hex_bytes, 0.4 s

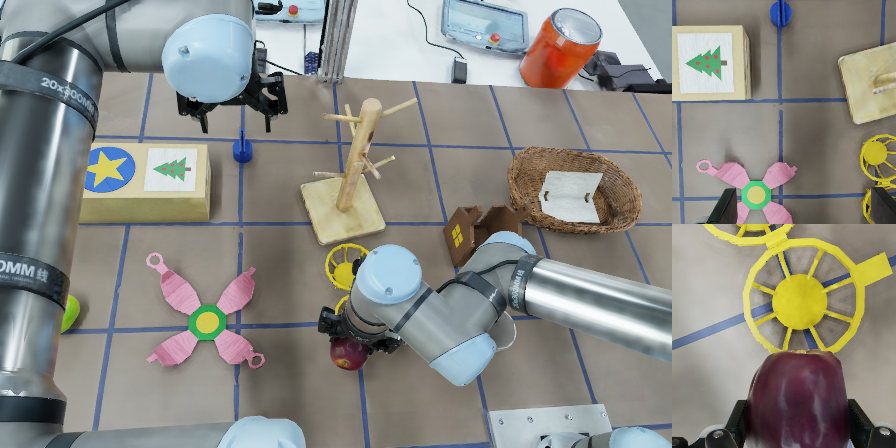R 148 845 251, 0 100 0, 96 0 -26, 68. L -71 568 489, 4 100 5, 99 -5 10, 88. Camera 954, 12 86 50, 99 -14 0

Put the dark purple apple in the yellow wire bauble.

8C381D8007F77FC856AC0800800800800800800000
